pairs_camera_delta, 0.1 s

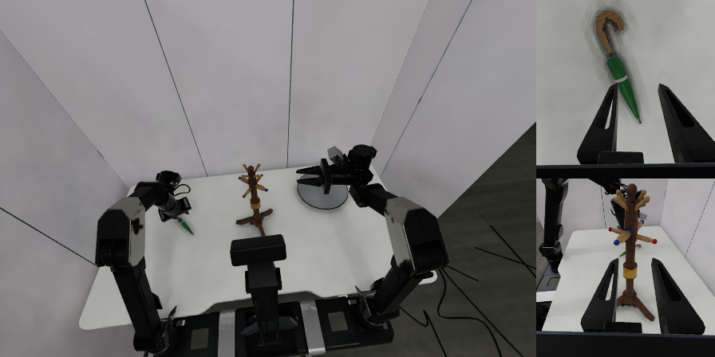R 101 -7 685, -100 1 6, 3 -74 67, 35. L -342 143 885, 0 40 92, 88 -43 19, 41. Camera 809, -3 -66 -75

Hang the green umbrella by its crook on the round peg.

R: position x=+0 y=+0 z=+0 grip=+1 | L: position x=-12 y=+3 z=+2 rotation rx=-3.6 ry=-0.5 rz=-6.4 grip=+1
